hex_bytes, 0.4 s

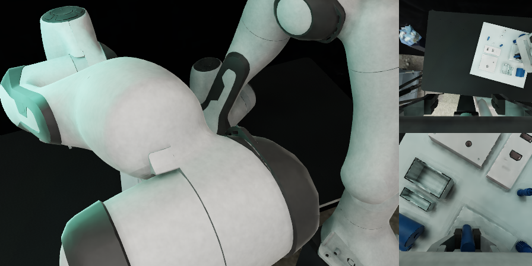R 20 921 854, 0 100 0, -68 0 73, 15. L -220 630 598, -2 100 1, 89 1 46, 78. Camera 961, 0 72 69, 100 0 0

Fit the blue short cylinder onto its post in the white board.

8E77F86E27FF7FE7FEFFF800800800800800800000
